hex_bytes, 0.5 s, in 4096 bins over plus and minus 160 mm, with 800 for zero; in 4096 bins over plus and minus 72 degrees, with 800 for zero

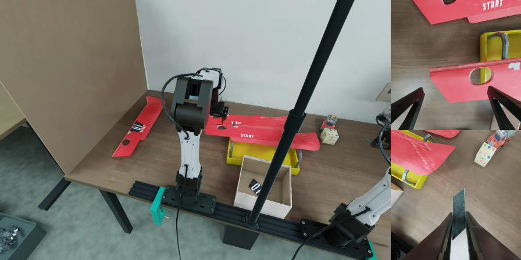R 651 500 485, -15 87 48, 96 1 28, 16. L 77 562 705, 8 97 21, 96 -2 -28, 93. Camera 725, 0 67 74, 100 0 0

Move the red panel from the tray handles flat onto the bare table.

8008008008037FF802FEA7FF7FE8007F97FF80300B
